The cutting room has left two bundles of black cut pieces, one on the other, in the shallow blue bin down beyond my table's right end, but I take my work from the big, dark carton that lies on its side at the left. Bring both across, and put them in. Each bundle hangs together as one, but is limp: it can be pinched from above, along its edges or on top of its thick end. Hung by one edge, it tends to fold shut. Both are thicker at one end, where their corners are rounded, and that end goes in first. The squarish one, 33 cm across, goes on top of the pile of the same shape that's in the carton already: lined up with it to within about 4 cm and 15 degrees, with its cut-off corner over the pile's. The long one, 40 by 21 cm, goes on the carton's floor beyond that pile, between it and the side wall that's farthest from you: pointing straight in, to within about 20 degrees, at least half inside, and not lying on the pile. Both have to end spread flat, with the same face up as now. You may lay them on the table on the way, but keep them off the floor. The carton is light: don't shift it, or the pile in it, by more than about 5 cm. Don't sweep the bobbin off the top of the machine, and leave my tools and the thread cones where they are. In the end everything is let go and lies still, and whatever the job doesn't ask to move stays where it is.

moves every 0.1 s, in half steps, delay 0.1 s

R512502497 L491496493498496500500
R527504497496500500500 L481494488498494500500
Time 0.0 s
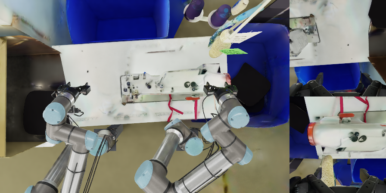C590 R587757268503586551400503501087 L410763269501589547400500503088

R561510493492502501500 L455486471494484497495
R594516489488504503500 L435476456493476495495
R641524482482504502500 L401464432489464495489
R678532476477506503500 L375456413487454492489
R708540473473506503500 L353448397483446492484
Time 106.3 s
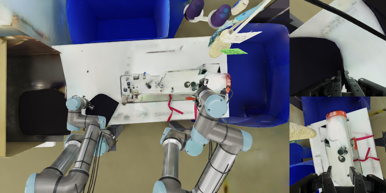C590 R564754260504597526483526405044 L395859241500600500417500555009

L513426510505504507492
L521404510509510511492
L527388511512516515492
L535370510516522518491
L542360507518528520492
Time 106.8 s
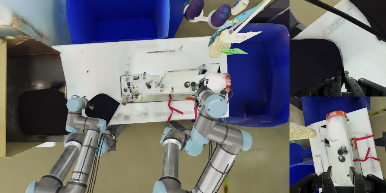C590 R564754260504597526483526405044 L397848242495600503419494558009

L546350499518528520492
L551342494518528520492
L552336488516524518492
L550332484516522516492
L544330481515518512492
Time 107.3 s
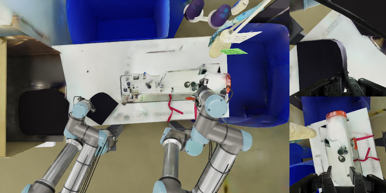C590 R564754260504597526483526405044 L404826242486598512429481568009

L538328480513516510492
L530328483511512507492
L521328488509510507492
L506340501509506507492
L492352513511504509492
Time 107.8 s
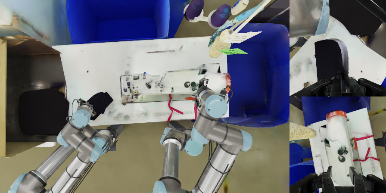C590 R564754260504597526483526405044 L410801239482596520436473572009

L474382531513502510492
L461408546513502510492
L445452562513500510492
L431486575513500510492
L424526586511500509492
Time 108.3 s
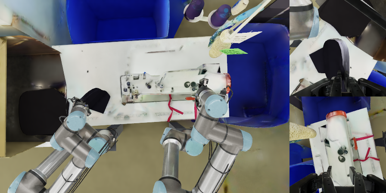C590 R564754260504597526483526405044 L406785244477594525438466571009

L417556591511500509492
L413584593507500507492
L413600591
L413614589502500500492
L416624587
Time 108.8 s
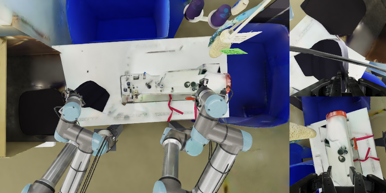C590 R564754260504597526483526405044 L394793257474592530440461569009

L416630585498500498492
L416632585496500498492
L416632585493500495492
L414632585491500491492
L414630587487500488492
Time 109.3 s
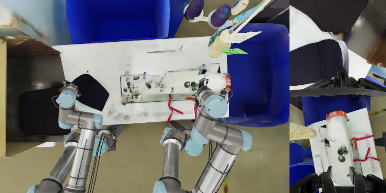C590 R564754260504597526483526405044 L382812270475593528439463570009

L413628589485500486492
L413622589484500484492
L413618591484500484492
L418614587484500484492
L420612585484500484492
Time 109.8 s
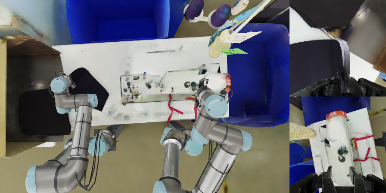C590 R564754260504597526483526405044 L370831283482596520437473573009

L427604578484500484492
L431596573484500484492
L443582562485500486492
L450570553487500488492
L463554538489500491492
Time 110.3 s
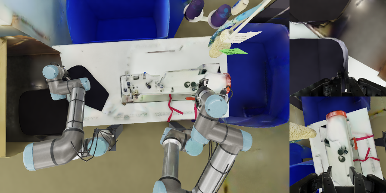C590 R564754260504597526483526405044 L359846294490599512435484574009

L473540529493500493492
L482526518494500495492
L489516511
L493508507
L496504504
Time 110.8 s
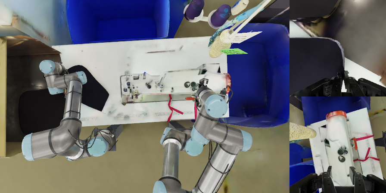C590 R564754260504597526483526405044 L355852298493599508435490575009

L498502504
hold
hold
hold
hold
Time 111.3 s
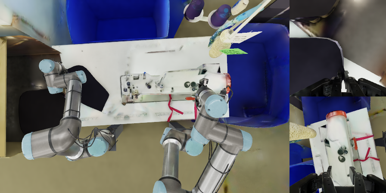C590 R564754260504597526483526405044 L355852299493600507435490575009

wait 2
L494500503502498500492
L487500509
L465500520506492505492
L448500532507488507492
L419502543513482512492
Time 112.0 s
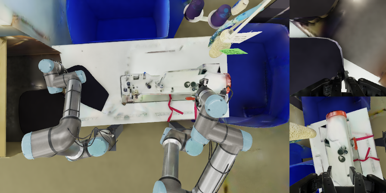C590 R564754260504597526483526405044 L354852300493599508434489574009

L396502551514478516492
L374504548518470520492
L358504542519462524492
L348502529521454527492
L341502516521446529492
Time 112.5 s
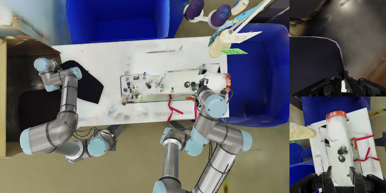C590 R564754260504597526483526405044 L338853306483598514426478564009

L339502504521444531492
L336502493519444530492
L334502487516446532492
L333500483514448534492
L335502479514452534492
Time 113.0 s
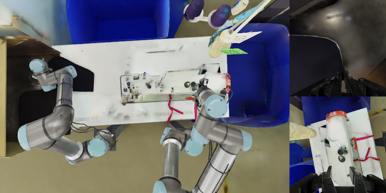C590 R564754260504597526483526405044 L314853307464592516417461539009

L335502479512456534492
L336504477510462533492
L336504477509464531492
L336504477505468525492
L336504475504470517492
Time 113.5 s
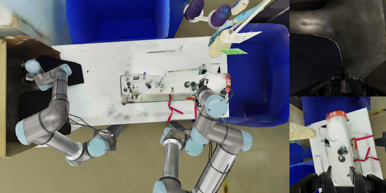C590 R564754260504597526483526405044 L290854304446584511418445518009

L338506475503474510492
L338508475501476506492
L340508476500480502492
L344508476500482502492
L358508478500484500492
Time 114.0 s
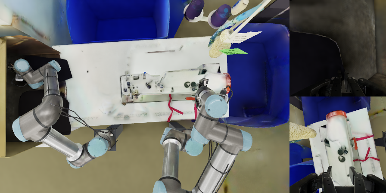C590 R564754260504597526483526405044 L265855301440580505420440506009

L374508480500488500492
L399506482500490500492
L425504487500492500492
L451504492
L470502495
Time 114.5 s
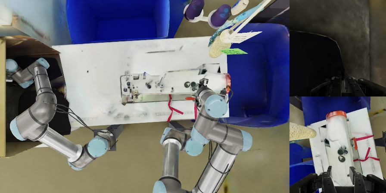C590 R564754260504597526483526405044 L248856298440580501420440501009

L484502496
L492502497
L496500498
hold
hold
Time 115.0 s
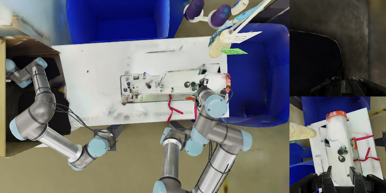C590 R564754260504597526483526405044 L245856298440580500420440500009

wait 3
L500500500500500500520
L500500500500500500520
L500502500500500500520
L500502500500500500520
L500502500500500500518
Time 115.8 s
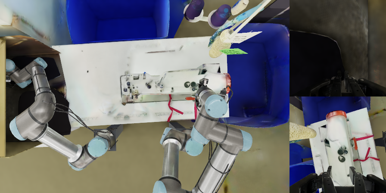C590 R564754260504597526483526405044 L245856298440580500420440500018

L502500502
hold
hold
hold
hold
